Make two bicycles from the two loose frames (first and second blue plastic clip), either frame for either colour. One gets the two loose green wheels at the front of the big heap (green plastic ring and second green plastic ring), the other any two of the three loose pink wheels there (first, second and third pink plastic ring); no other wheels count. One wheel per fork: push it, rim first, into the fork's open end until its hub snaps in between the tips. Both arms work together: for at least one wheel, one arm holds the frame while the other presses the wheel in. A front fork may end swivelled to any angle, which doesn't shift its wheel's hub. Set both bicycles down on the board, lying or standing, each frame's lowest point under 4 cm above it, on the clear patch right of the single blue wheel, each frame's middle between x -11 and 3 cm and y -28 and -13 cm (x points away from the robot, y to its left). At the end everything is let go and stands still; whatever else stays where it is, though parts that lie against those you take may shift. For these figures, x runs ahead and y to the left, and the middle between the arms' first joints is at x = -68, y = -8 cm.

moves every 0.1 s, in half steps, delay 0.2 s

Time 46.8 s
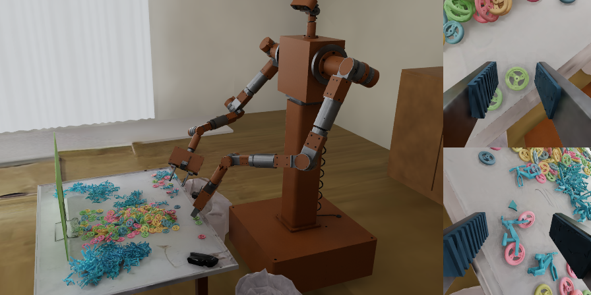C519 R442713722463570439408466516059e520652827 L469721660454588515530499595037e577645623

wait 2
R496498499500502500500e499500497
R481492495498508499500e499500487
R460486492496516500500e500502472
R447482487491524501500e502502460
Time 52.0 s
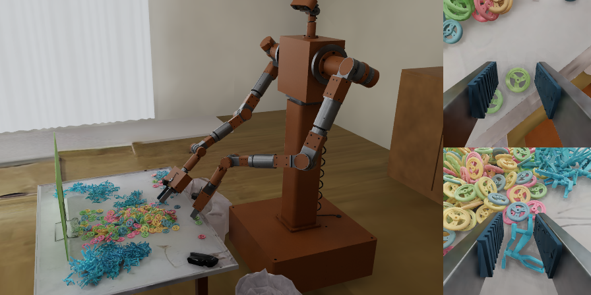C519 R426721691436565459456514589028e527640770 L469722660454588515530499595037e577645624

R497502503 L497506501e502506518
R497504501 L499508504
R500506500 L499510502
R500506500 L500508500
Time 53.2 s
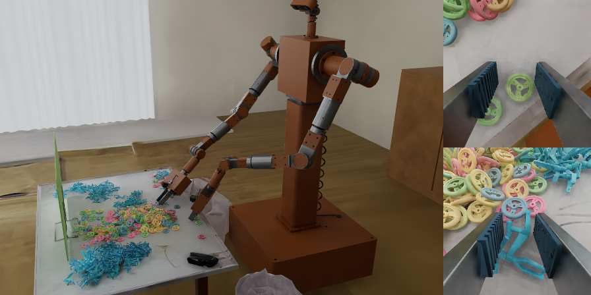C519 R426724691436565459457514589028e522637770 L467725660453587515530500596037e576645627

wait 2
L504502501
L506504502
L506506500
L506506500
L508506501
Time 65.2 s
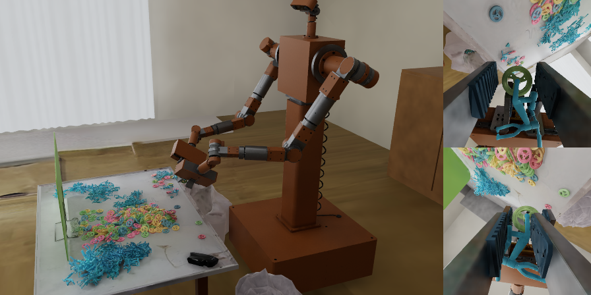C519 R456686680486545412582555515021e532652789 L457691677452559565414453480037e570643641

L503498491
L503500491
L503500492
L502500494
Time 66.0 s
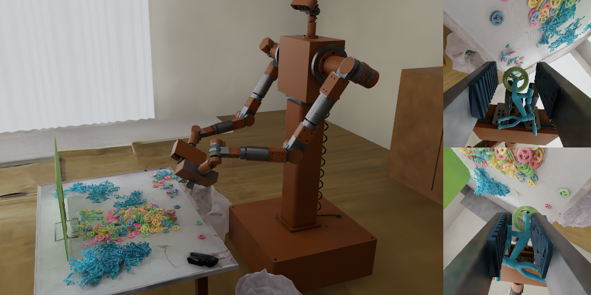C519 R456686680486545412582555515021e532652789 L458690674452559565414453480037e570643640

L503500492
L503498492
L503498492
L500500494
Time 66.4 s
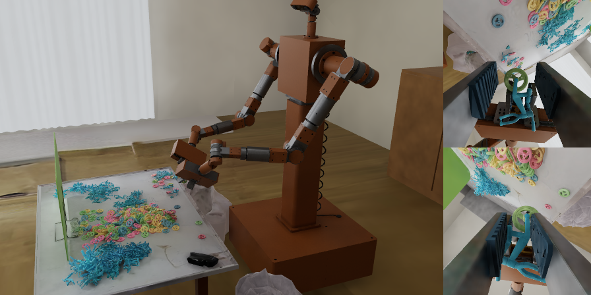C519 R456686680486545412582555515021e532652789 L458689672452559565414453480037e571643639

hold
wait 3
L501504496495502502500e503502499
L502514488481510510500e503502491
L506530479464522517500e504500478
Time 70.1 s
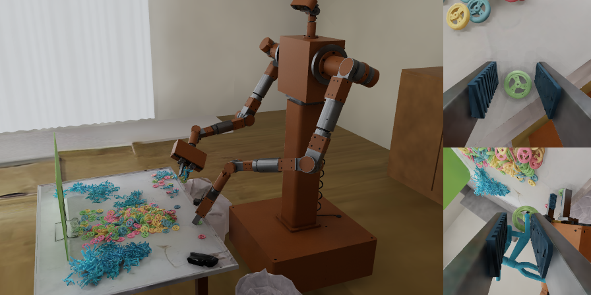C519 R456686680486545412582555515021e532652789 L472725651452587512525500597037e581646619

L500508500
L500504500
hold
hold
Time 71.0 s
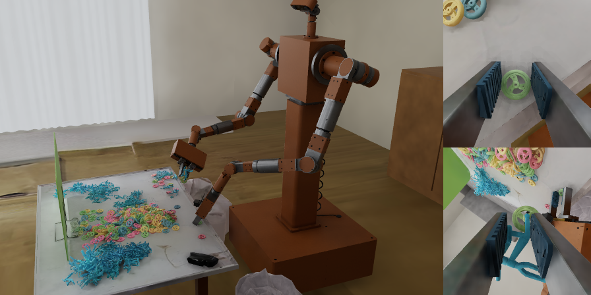C519 R456686680486545412582555515021e532652789 L471726651452587512525500597029e581646620

L501500498500500500472
L500488500
L502478501
L500472500
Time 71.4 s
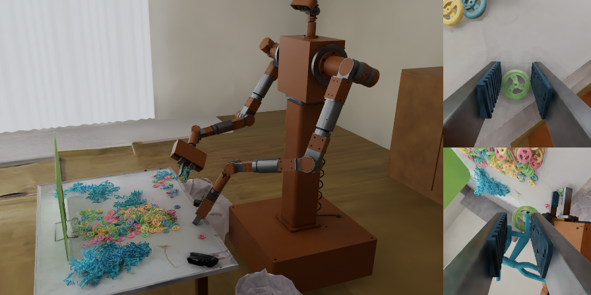C519 R456686680486545412582555515021e532652789 L472726651453587512525500597029e581646620

L498472499
L500470500
L500470500
L498478499
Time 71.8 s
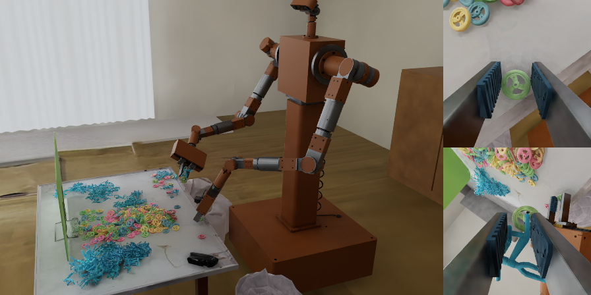C519 R456686680486545412582555515021e532652789 L473720651453588512525500597029e582646618

L498488499
hold
hold
hold
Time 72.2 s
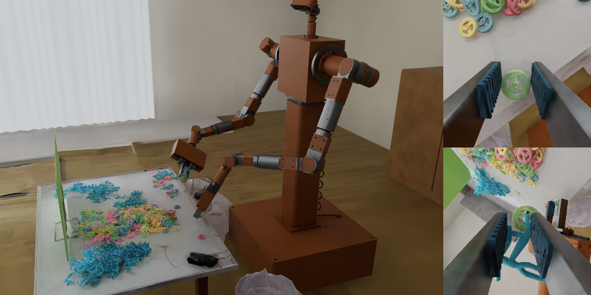C519 R456686680486545412582555515021e532652789 L472718651453587512525500597029e582645617

R487526506497518486490e515504493
R472578519492550459490e546508481
R480596527492554452490e551508478
R500550511496524477490e528504489
R504512501498504495490
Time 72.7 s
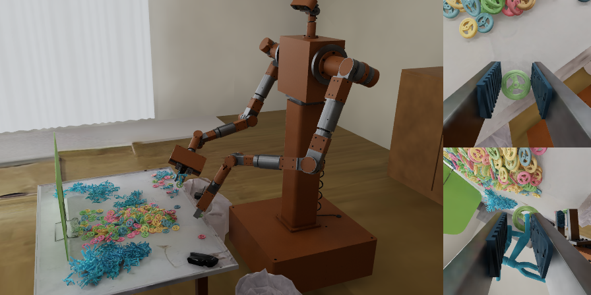C519 R451700685472547416593535489021e537653788 L472717651453587512525500597029e582645617

hold
hold
hold
hold
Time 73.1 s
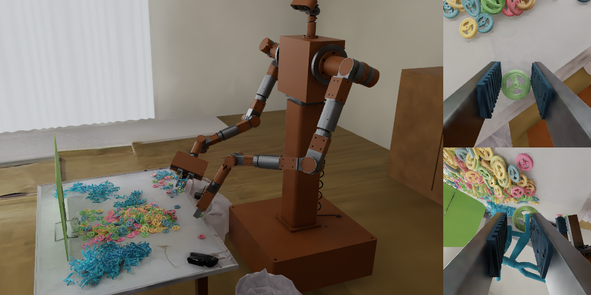C519 R451700685471547416593533487021e539653787 L472717651453587512525500597029e581646619

L490474545508498501490e492504521
L471408643525492503490e472506571
L462350706537488503490e456504607
L473366667531490503490e464500591
L488438572512496502490e484498543
L497488514
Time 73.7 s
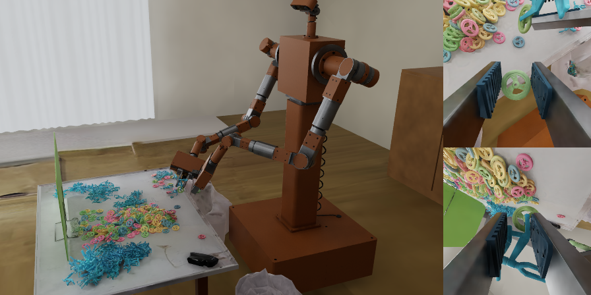C519 R451700685471547416593533487021e539653787 L467697680451584525519483597029e576646630

hold
hold
hold
L497502501
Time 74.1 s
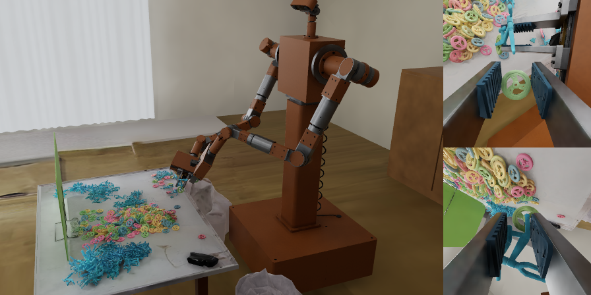C519 R451700685471547416593533487021e539653787 L466692685450582526518480596029e574646635

L494504504
L492504504
L492502504
L495502502
L495500502
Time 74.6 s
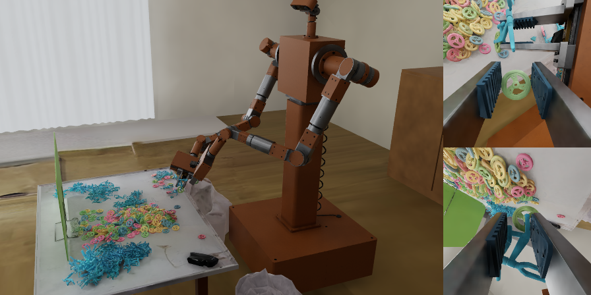C519 R451700685471547416593533487021e539653787 L466693685451583526518480596029e574646636

L493500502
L491498501
L496498500
hold
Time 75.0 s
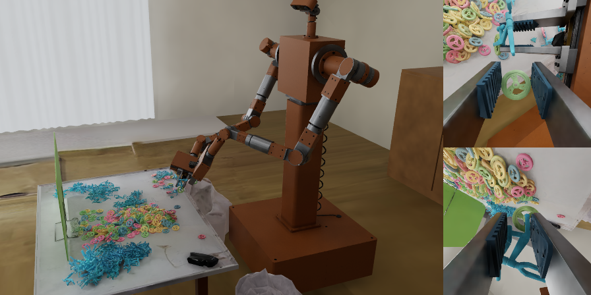C519 R451700685471547416593533487021e539653787 L464694685451583526518480596029e573645636

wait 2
L499494497
L500488496
L496490499
L492496504
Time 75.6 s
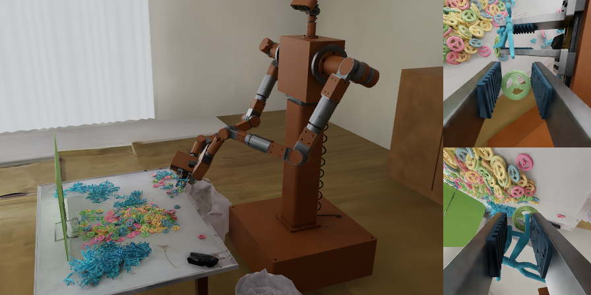C519 R451700685471547416593533487021e539653787 L464692685451583526518480596029e572645636

L494498504
L495498502
L494500500
L496500500
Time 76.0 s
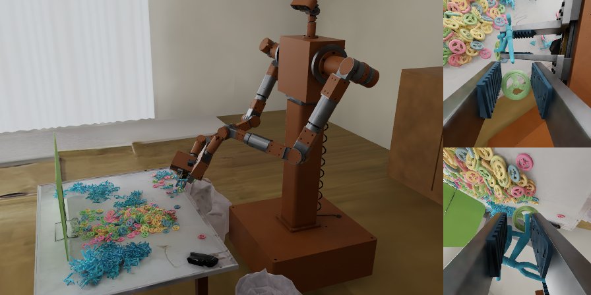C519 R451700685471547416593533487021e539653787 L463692686451583526518480596029e571644636

hold
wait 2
L497500501
L496500500
L494500500
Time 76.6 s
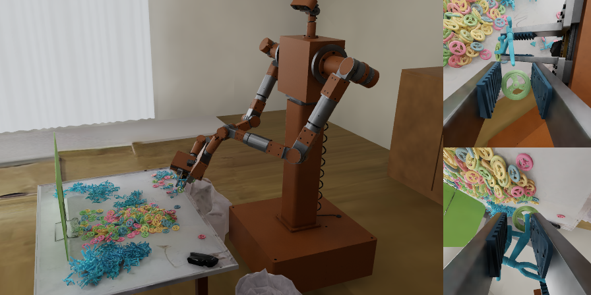C519 R451700685471547416593533487021e539653787 L462692686451583526518480596029e570644637

L492500499
L492498499
L494496500
L494496500
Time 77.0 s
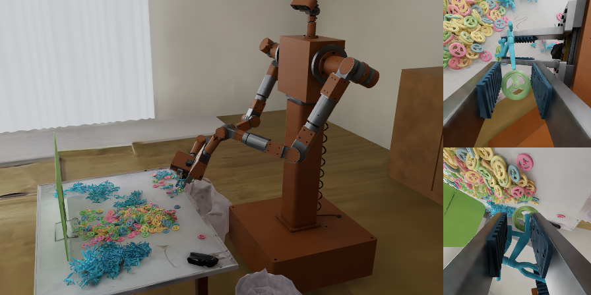C519 R451700685471547416593534486021e539653786 L461692685451583526518480596029e569643637

L494494500
L496496500
hold
hold
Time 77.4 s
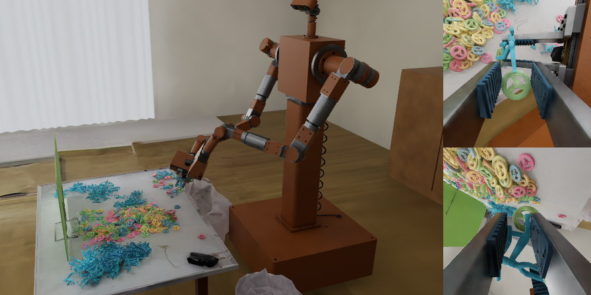C519 R451700685471546416593533486021e539653786 L460691685451583526518480596029e569642637

hold
L496502500
L490502503
L493500502
L494500500
L491500501
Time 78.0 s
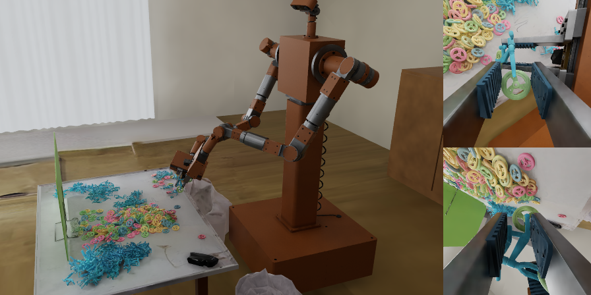C519 R450700685471546416593533486021e539653786 L459691686451583526518480596029e567641638

L491500501
L491500501
L491498501
L491498501
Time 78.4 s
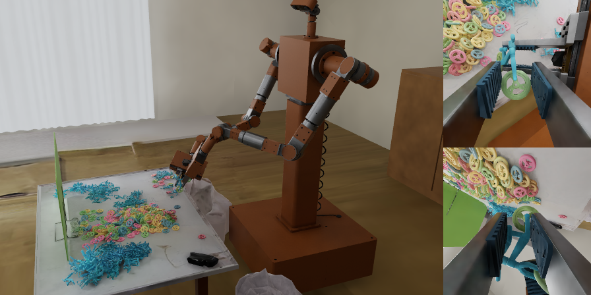C519 R450700685470547417593534486021e539653787 L457691686451583526518480596029e566641638

L491500501
L491500501
L489498500
L489498500
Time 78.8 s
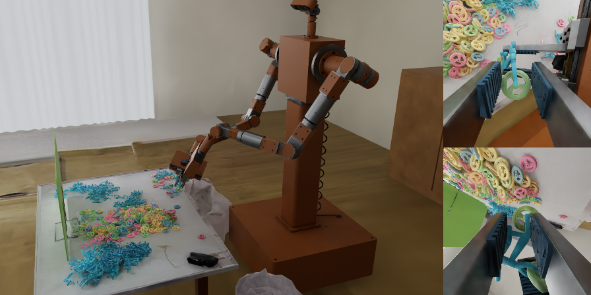C519 R449700686470547417593534485021e539653787 L456691686451583526518480596029e565639639

L494500500
hold
hold
hold
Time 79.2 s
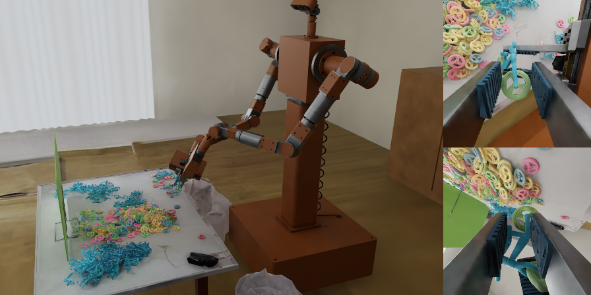C519 R449700686469547417593534484021e539653787 L455691687451583527518480596029e564639639

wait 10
L504498500
L509498499
L507500498502500501514
L503500499502500501508
L500500500500500500505
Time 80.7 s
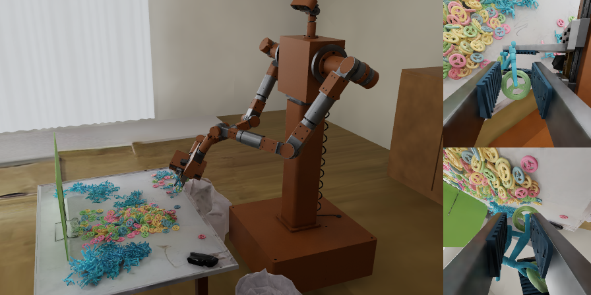C519 R450700685470547417593534486021e539653787 L456691686451583527518480596031e565639639

hold
hold
hold
hold
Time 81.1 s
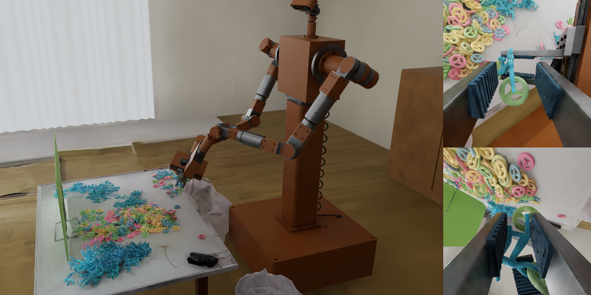C519 R451700685471547416593534487021e539653786 L455691686451583527518479596037e565639638

L501492498
L500484496
L498476493
L500474494
L501472492
L501474492
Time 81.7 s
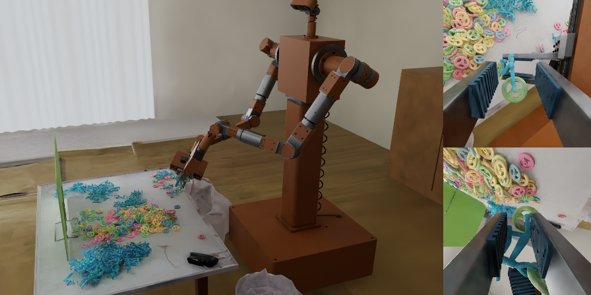C519 R451700685471547416593534487021e539653786 L455687685451583527518480596037e564639637

L502476490
L502476490
L502474488
L502474488
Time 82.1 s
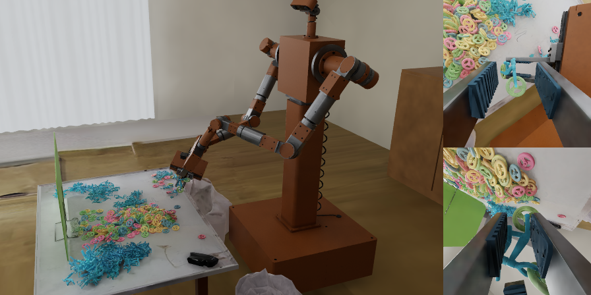C519 R451700685471547416593534487021e539653786 L456681683451583527518480596037e564638635

L500474487
L502474490
L502474490
L502474488
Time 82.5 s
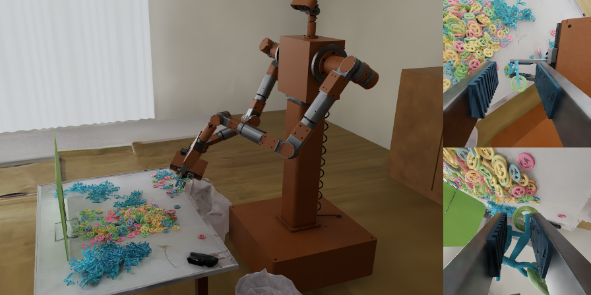C519 R451700685471547416593534487021e539653786 L456676681451583527518480596037e563637633

L502476488
L500486494
L499496497
hold
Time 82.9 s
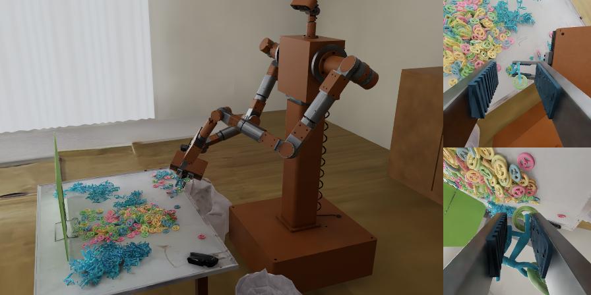C519 R451700685471547416593534487021e539653786 L457672679451583527518480596037e562636632

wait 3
R503502497504496506490e498500499
R512510490516486519490e493498502
R521520482531470537490e484496503
R528530483543456552490e475494504
